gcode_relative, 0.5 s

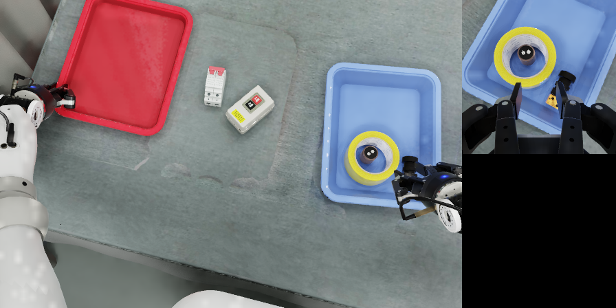R 454 -269 135, 44 30 -84, 57 -83 0, 42. L 491 499 27, 59 3 -81, -7 100 -1, 22. Camera 118 9 1237, 25 6 -97, 24 -97 0

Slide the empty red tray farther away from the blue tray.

T1 G91 G1 X-0.6 Y-0.9 Z0.0 A-0.2 B0.1 C0.0 S42.1
T2 G91 G1 X-0.3 Y0.1 Z-1.4 A-0.3 B-0.2 C0.1 S46.0
